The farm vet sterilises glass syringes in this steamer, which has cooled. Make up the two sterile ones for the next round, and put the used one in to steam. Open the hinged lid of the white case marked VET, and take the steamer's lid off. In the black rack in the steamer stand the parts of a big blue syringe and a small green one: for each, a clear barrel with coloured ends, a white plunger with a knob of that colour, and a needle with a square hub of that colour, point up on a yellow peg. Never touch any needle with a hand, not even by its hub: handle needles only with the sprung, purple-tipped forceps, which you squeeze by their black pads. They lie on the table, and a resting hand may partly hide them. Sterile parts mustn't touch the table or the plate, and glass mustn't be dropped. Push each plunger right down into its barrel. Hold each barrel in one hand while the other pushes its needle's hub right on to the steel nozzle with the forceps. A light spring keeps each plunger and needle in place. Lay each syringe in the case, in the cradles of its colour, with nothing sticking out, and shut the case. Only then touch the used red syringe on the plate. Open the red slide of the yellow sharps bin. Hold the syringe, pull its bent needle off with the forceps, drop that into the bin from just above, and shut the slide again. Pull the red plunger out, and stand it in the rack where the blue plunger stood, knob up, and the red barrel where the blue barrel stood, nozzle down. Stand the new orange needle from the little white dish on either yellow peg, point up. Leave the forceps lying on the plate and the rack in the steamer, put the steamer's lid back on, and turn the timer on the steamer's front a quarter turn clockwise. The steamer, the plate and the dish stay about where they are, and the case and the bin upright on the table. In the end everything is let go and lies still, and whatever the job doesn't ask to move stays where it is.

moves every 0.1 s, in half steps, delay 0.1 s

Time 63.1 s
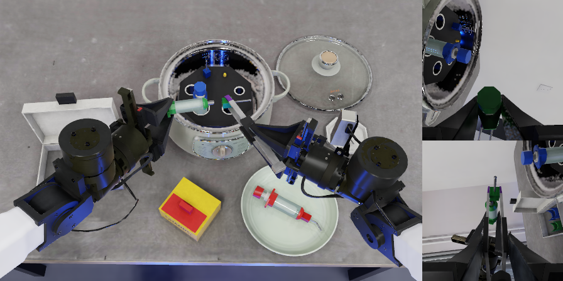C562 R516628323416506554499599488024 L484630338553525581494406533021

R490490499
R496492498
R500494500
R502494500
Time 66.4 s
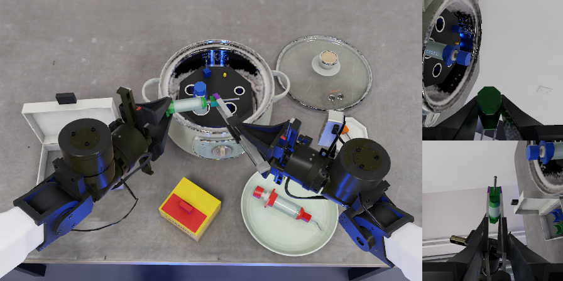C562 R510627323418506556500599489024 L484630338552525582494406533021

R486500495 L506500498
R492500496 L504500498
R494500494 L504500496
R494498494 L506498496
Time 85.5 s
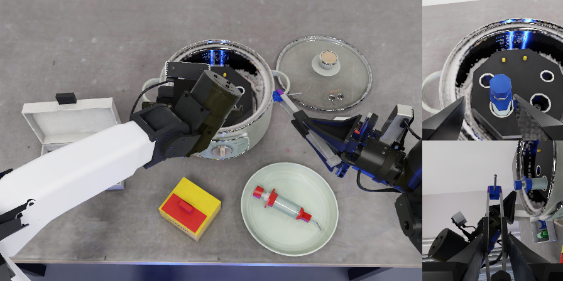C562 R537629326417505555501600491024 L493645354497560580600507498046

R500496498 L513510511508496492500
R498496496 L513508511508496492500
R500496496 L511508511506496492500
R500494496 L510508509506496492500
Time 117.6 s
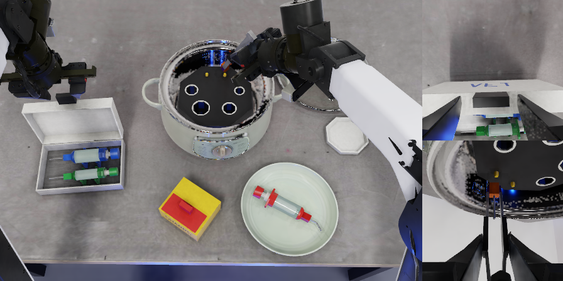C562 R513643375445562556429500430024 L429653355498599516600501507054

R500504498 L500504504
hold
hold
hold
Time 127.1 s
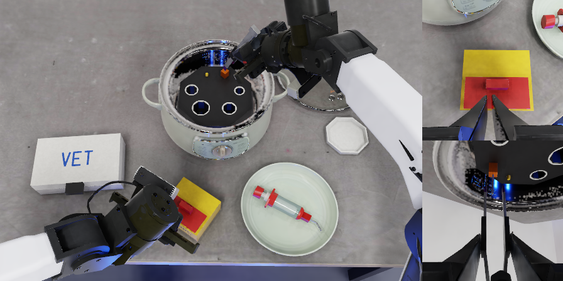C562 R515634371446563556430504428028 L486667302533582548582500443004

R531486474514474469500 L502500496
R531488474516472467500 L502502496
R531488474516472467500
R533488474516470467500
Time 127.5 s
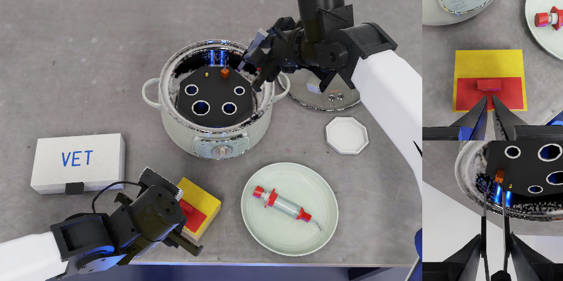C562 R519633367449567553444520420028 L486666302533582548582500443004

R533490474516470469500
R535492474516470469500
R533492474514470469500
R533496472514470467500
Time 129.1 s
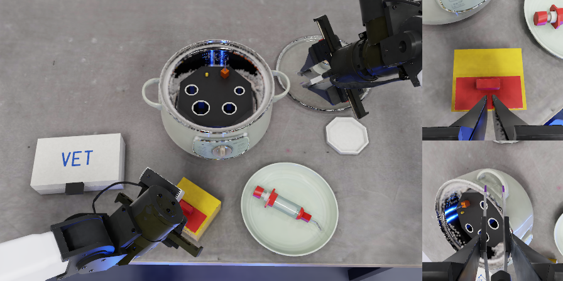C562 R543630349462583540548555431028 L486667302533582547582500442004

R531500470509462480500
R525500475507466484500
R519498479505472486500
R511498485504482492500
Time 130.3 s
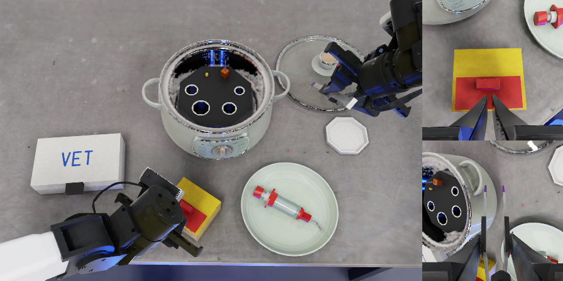C562 R552631341465588533578547459028 L486667302533582547582500442004

R500496496
R500496496
R500496496
R500494498
R500494498
R500496498
R500496498
R500496498
R500496498
R500496498
R500496498
hold
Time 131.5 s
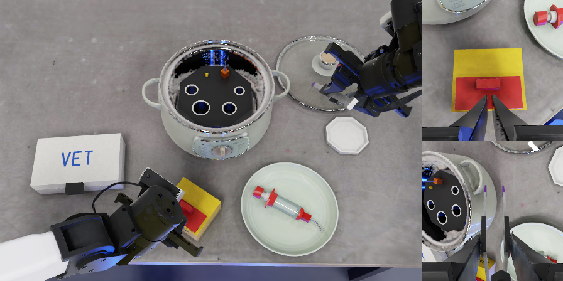C562 R552631341465588533578547459028 L486667302533582547582500442004

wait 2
R511502489506484498500 L500518500
R521506481510470495500 L500536500
R527510479514462493500 L507530510
R527512477514458491500 L515514521
R527512477516458491500 L520502529
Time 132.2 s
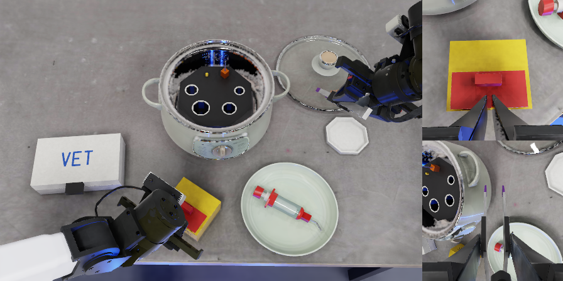C562 R557632337461587531586546479028 L486673303532583546582501442004

R527512475514458491500 L522496531
R525510475514458493500 L524492531
R525510475514458493500 L524492533
R525510475514456493500 L524492533
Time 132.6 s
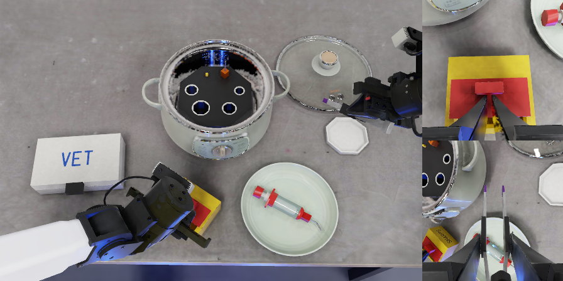C562 R563634332458586528590542506028 L490673307532583546582501442004

R523510473514456493500 L526492533
R523512473514456493500 L517494523
R523510473514458493500 L511494511
R525510473514458495500 L506494506
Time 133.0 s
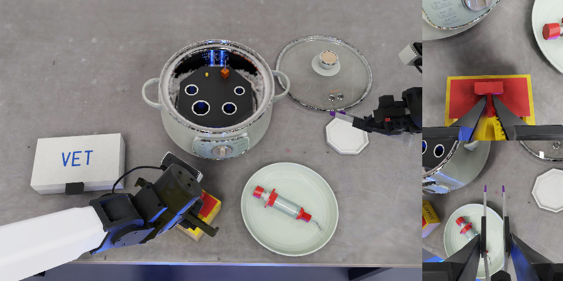C562 R568637328456586524588536532028 L492673311532583546582500442004

R523510473514456495500 L504494506
R521510473514456495500 L500466498
R521510473512458495500 L493438490
R511506481508472498500 L493448490
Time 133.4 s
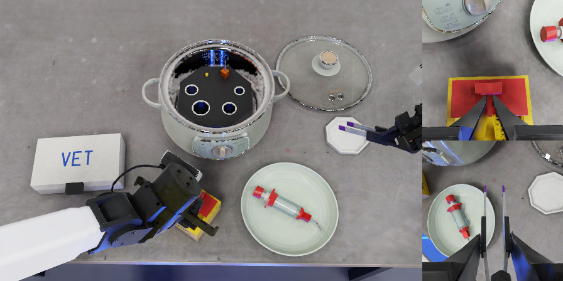C562 R573638324455587521579528554028 L492669310533582546581500442004

R511508481508472500500 L501476480500514504500
R517510477510466497500 L512486469500530506500
R523512473510460497500 L531472476502540504540
R523512471510458495500 L539466486502542502540
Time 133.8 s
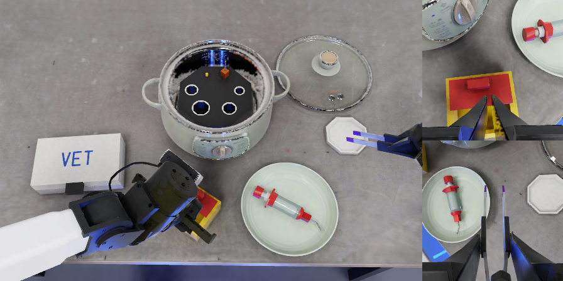C562 R578639320454587518568521570028 L494663306538582542574501433011

R523512471512458495500 L544468494502544504540
R522512469512458495500 L546472496502544504524
R524512469510458495500 L548478500502544504511
R524514469510458495500 L548482504502544504500
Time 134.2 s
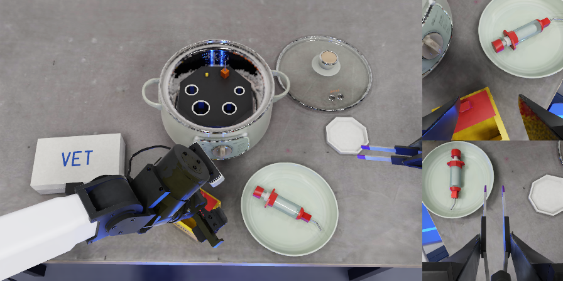C562 R584641315454588513545510589028 L504656305547582531550504414059

R525514471510458495500 L548490508502544504500
R523512471510458495500 L551496509502544504500
R511508477506472498500 L551506509502544504500
R499504486500488502500 L549514510502544502500
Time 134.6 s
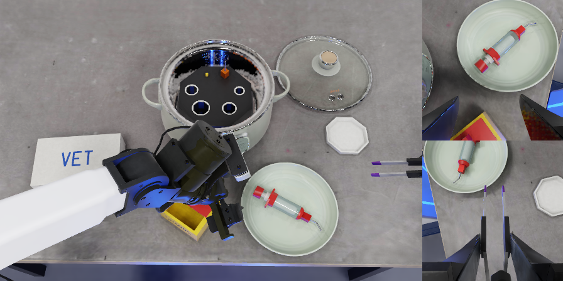C562 R589643312456589510525502597028 L512655307551583520528506404059

R494502492 L545522510502544502500
R494500492 L543526512502544502500
R494500492 L539530512500544502500
R494500492 L537534510500544504500
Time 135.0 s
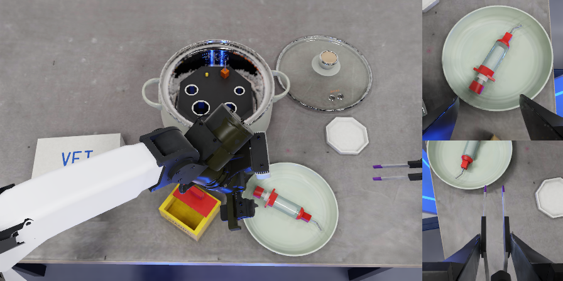C562 R589644311456589509522501598028 L521660310553584507501507400059

R494500492 L532540508500544504500
R494500492 L528542507500546502500
R496500496 L524542507500544502500
L520538505500538502500
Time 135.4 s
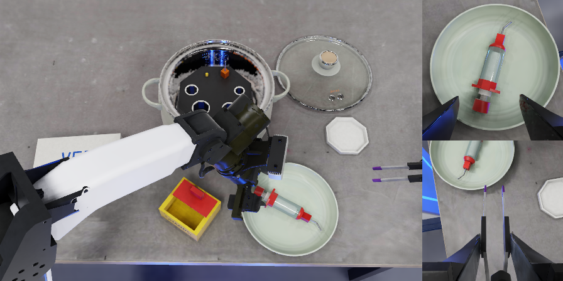C562 R589644310455589508522502598028 L528668313551586492471508405059

L516530501498530502500
L510526499498522500500
L506524498498516500500
L504522498496512500500
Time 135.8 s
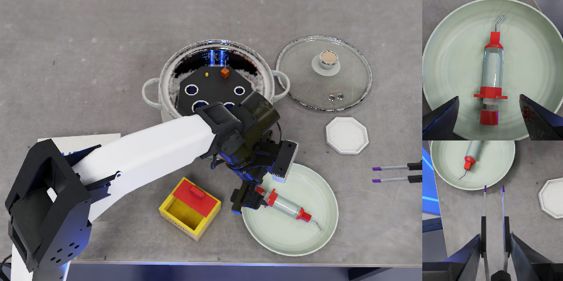C562 R588644310455589508522503597028 L530672314548586486458509410059

L504520498496508500500
L504518498496508500500
L506518498496508500500
L504518498496508500500
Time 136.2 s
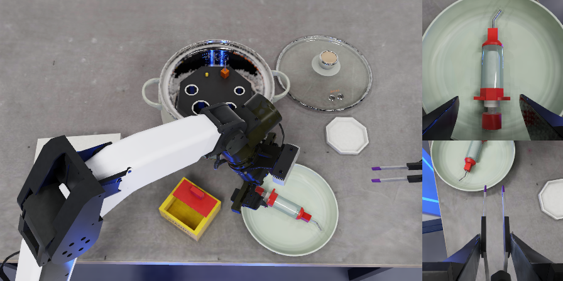C562 R588644310454589508522503597028 L531676314547587484453509412059

L502516498496506500500
L502510498
L502506496
L500504496
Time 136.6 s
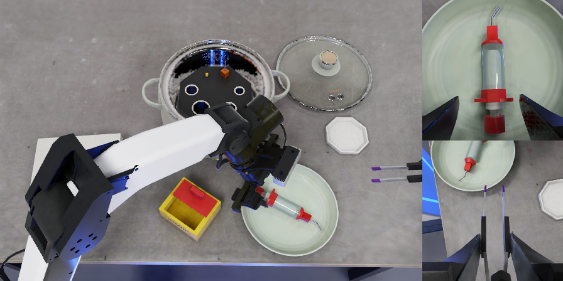C562 R588644310454589508522503597028 L531677314546587483450509414059

L500504494
L500504494
L500504494
L500504494
L500504494
L498504496
L498504498
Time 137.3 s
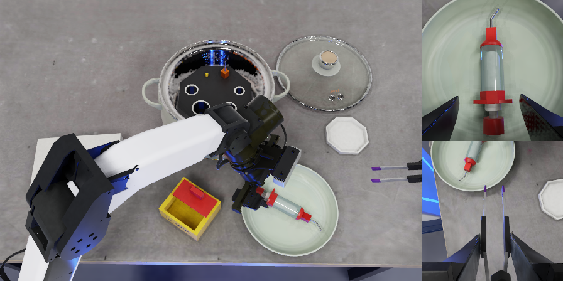C562 R588644310454589508522503597028 L531677314546587481450508414059

hold
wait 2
L500512500498500496500
L500524500496502494500
L502528502495502490500
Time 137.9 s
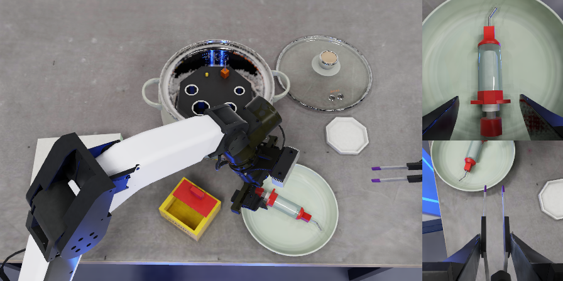C562 R588644310454589508522503597028 L531679314547586480450507414059

L504528502495502488500
L506520502498500492500
L506516502
L504508502
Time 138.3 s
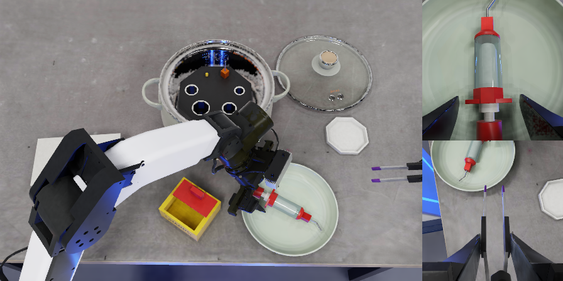C562 R588644310454589508522503597028 L531684314551583477450507414059

L504504500
hold
hold
L502500498500500500471
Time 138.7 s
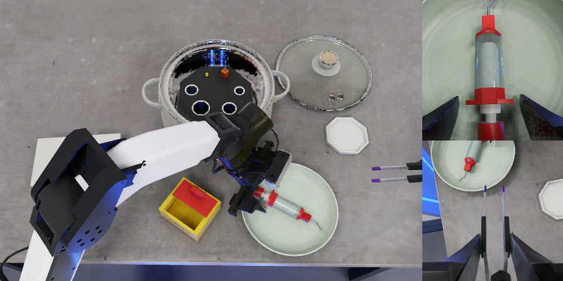C562 R588644310454589508522503597028 L531685314551583477450507414059

L502500498500500500471
L502500498500500500482
L502500498500500500486
L502500498500500500486
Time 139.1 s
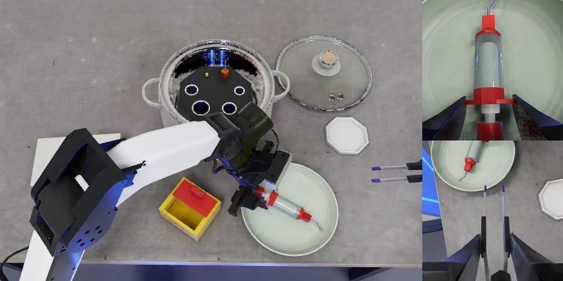C562 R588644310454589508522503597028 L531685314551583477450507414044

L502500500500500500486
L500480500
L500460500
L498422500498488500490
L498394500498476500490
L494398498496468502490
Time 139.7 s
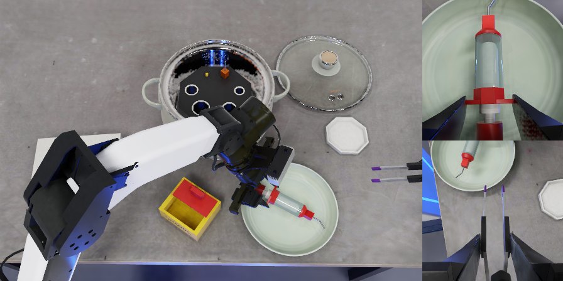C562 R588644310454589508522503597028 L531677313551583478453505412044

L488418497494464504490
L486466499494470504490
L490496501496478502490
L494512502498484500490
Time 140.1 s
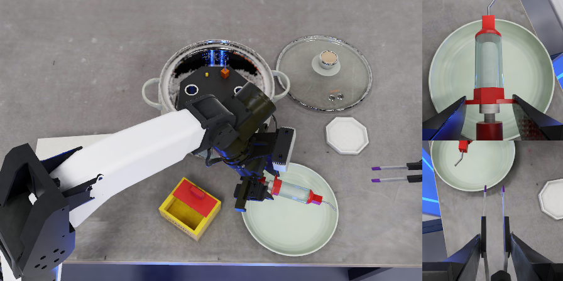C562 R588644310454589508522503597028 L529665312553583485472501404044

L496508504502486498490
L500502506504488496490
L500502506502488498490
L500502506502490498490
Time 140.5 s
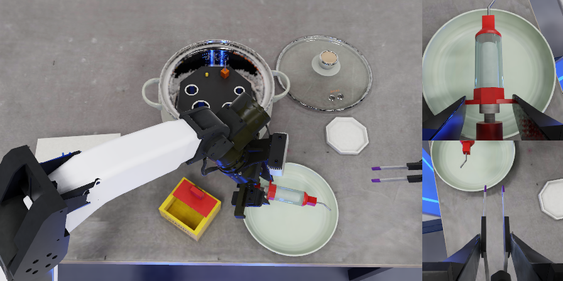C562 R588644310454589508522503597028 L528669311553584487479499402044

L500496506504494498490
L504490508504496498490
L504488508
L502490508
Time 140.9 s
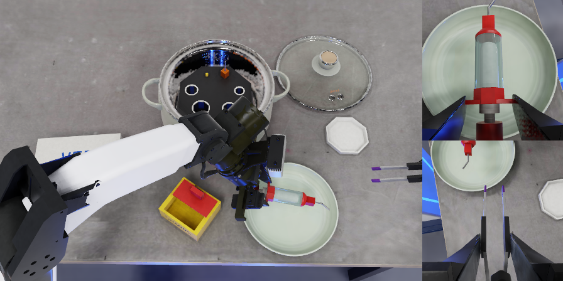C562 R588644310454589508522503597028 L528670311554584488481498402044

L502490508
L502490508
L502490508
L502490508
L502490508
L502490506
L502492506
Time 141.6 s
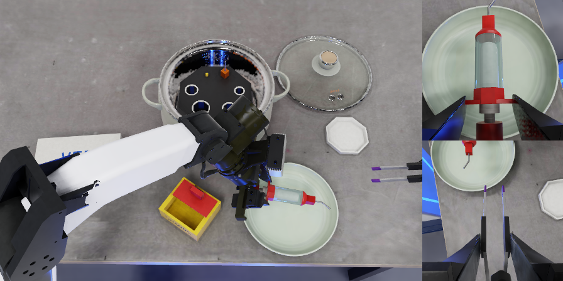C562 R588644310454589508522503597028 L528669311554584489481499402044

L502496504
L502498502
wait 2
R473510489
R447520481
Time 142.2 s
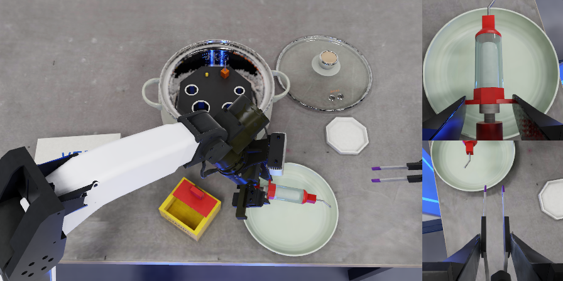C562 R588644310454589508522503597028 L528669312554583490482500402044

R455516486
R461516490
R459518488
R459516488
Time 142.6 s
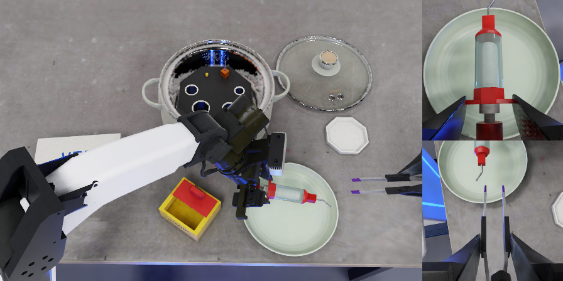C562 R579648306454589507521504598028 L528668312554583490482500402044

R474510495
R482512499502504500500
R482514499
R482514499
